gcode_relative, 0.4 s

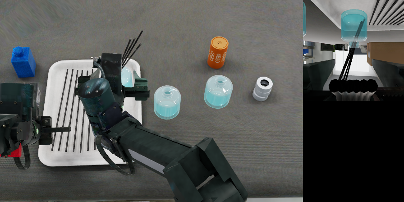R 578 81 119, 96 -3 -29, 4 100 0, 83. L 433 251 89, 49 4 -87, -7 100 0, 13. Camera -3 -9 879, 55 1 -83, 1 -100 0

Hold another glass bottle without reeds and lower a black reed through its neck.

T1 G91 G1 X-23.0 Y-113.7 Z6.7 A-0.4 B-0.1 C3.8 S84.3
T2 G91 G1 X1.7 Y-31.0 Z-6.1 A0.0 B-0.4 C-0.3 S12.9
